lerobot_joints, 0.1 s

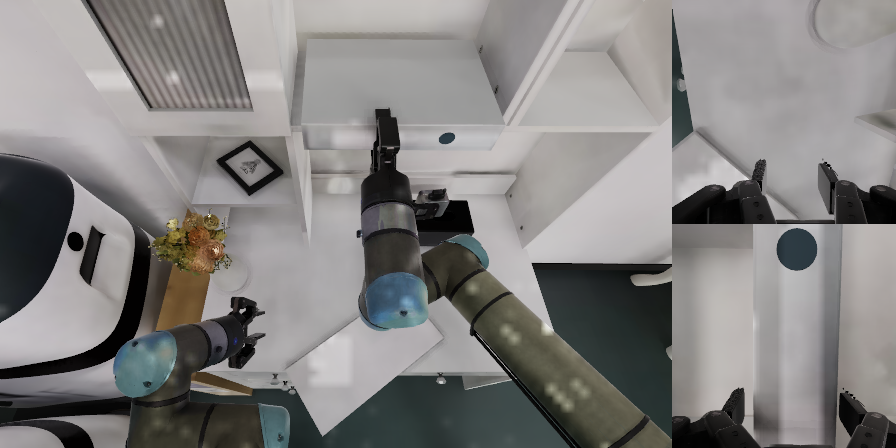R joints 119 -59 73 -195 -118 -89, 725 101 554, 100 1 0, 0 1 -100, 78. L joints 87 -98 128 -146 -106 88, 481 346 213, 40 -28 -87, 91 0 42, 45. Camera 303 175 951, 51 0 -86, 0 -100 0
{"right_j1.pos": 118.6, "right_j2.pos": -59.5, "right_j3.pos": 73.4, "right_j4.pos": -194.9, "right_j5.pos": -118.5, "right_j6.pos": -89.5, "right_grip.pos": 89, "left_j1.pos": 87.4, "left_j2.pos": -97.6, "left_j3.pos": 128.0, "left_j4.pos": -145.7, "left_j5.pos": -105.5, "left_j6.pos": 88.3, "left_grip.pos": 51}

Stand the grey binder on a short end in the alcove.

{"right_j1.pos": 118.0, "right_j2.pos": -57.7, "right_j3.pos": 70.7, "right_j4.pos": -194.0, "right_j5.pos": -117.8, "right_j6.pos": -89.5, "right_grip.pos": 89, "left_j1.pos": 87.4, "left_j2.pos": -97.6, "left_j3.pos": 128.0, "left_j4.pos": -145.7, "left_j5.pos": -105.5, "left_j6.pos": 88.3, "left_grip.pos": 51}
